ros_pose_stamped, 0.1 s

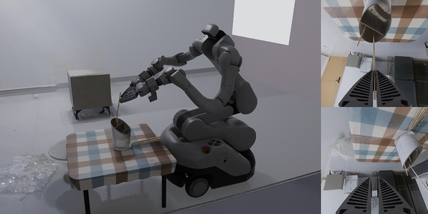R 555 -228 262, 82 19 -54, -17 98 9, 17. L 620 21 321, 88 -20 -44, 16 98 -13, 4. Camera 970 1692 897, -32 -88 -34, -94 34 0
right_pose: {position: {x: 0.5546, y: -0.2280, z: 0.2622}, orientation: {x: -0.052, y: 0.876, z: 0.081, w: 0.472}}
right_gripper: {position: 0.0168}
left_pose: {position: {x: 0.6196, y: 0.0213, z: 0.3208}, orientation: {x: 0.033, y: 0.847, z: -0.095, w: 0.522}}
left_gripper: {position: 0.0044}

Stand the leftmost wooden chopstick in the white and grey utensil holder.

right_pose: {position: {x: 0.5545, y: -0.2279, z: 0.2621}, orientation: {x: -0.052, y: 0.877, z: 0.081, w: 0.471}}
right_gripper: {position: 0.0178}
left_pose: {position: {x: 0.6322, y: 0.0167, z: 0.2942}, orientation: {x: 0.042, y: 0.854, z: -0.087, w: 0.511}}
left_gripper: {position: 0.0000}
